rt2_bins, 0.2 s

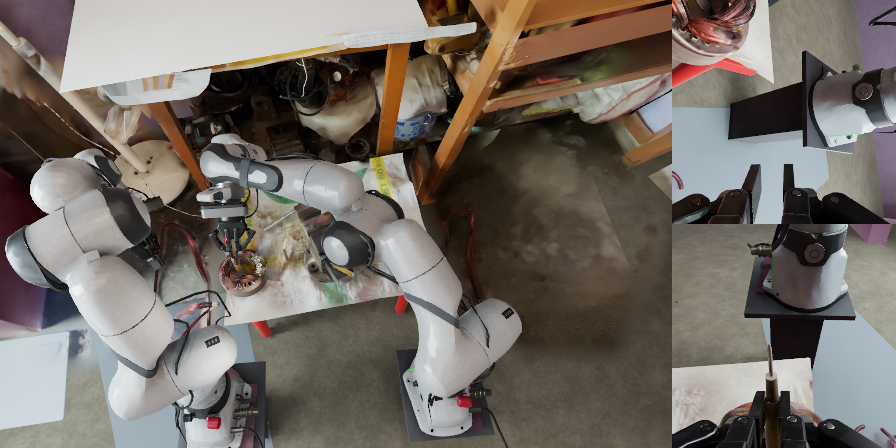R 340 245 147, -78 3 -62, 1 100 4, 13. L 339 461 156, -69 -42 -59, -64 -2 76, 19. Camera -181 -21 1212, 50 -3 -87, -8 -100 -1

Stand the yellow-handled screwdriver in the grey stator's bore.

0 128 128 128 128 129 127 255 128 128 128 128 128 128 198
